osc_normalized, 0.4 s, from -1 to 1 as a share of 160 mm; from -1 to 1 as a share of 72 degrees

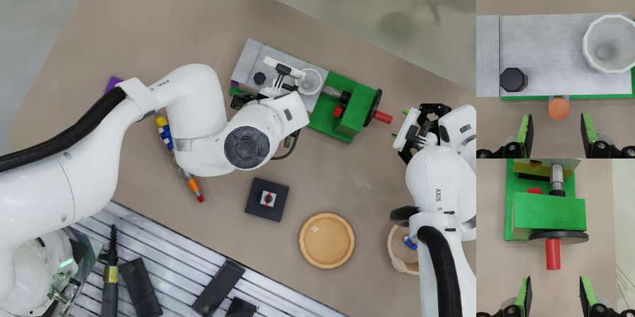R 607 -206 156, 24 51 -82, 95 5 31, 48. L 527 61 145, 42 3 -91, 6 -100 0, 49. Camera 275 16 1325, 10 5 -99, 44 -90 0

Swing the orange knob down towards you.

[0.000, 0.000, 0.000, 0.001, -0.002, 0.000, -0.10, 0.035, -0.001, -0.081, 0.000, 0.000, 0.000, -0.15]
